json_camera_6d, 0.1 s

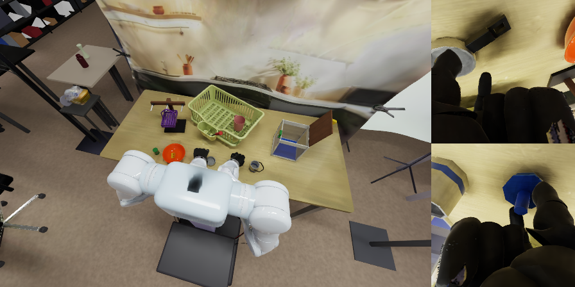R 120 126 1100, -26 29 92, -69 61 -38, 28, tips 12 -121 208, 9 -167 191, -4 -126 111, 10 -126 101, 20 -115 89. L -70 102 1092, 35 44 83, -20 -83 52, 36, tips 5 132 200, 14 175 191, -1 135 104, 16 126 89, 28 121 85. Camera 1042, 0 -52 -86
{"right": {"position": [0.120, 0.126, 1.100], "rotation": [0.673, 0.739, -0.042, -0.694, 0.611, -0.381], "gripper": 0.028, "thumb": [0.012, -0.121, 0.208], "index": [0.009, -0.167, 0.191], "middle": [-0.004, -0.126, 0.111], "ring": [0.010, -0.126, 0.101], "little": [0.020, -0.115, 0.089]}, "left": {"position": [-0.070, 0.102, 1.092], "rotation": [-0.917, 0.343, 0.202, -0.196, -0.832, 0.519], "gripper": 0.036, "thumb": [0.005, 0.132, 0.200], "index": [0.014, 0.175, 0.191], "middle": [-0.001, 0.135, 0.104], "ring": [0.016, 0.126, 0.089], "little": [0.028, 0.121, 0.085]}}

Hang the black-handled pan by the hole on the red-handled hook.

{"right": {"position": [0.120, 0.126, 1.100], "rotation": [0.675, 0.737, -0.042, -0.693, 0.613, -0.381], "gripper": 0.031, "thumb": [0.012, -0.121, 0.208], "index": [0.009, -0.167, 0.191], "middle": [-0.004, -0.126, 0.111], "ring": [0.010, -0.126, 0.101], "little": [0.020, -0.115, 0.089]}, "left": {"position": [-0.077, 0.099, 1.091], "rotation": [-0.925, 0.337, 0.177, -0.205, -0.833, 0.514], "gripper": 0.035, "thumb": [0.004, 0.131, 0.200], "index": [0.014, 0.175, 0.191], "middle": [-0.001, 0.135, 0.104], "ring": [0.016, 0.126, 0.089], "little": [0.028, 0.121, 0.085]}}
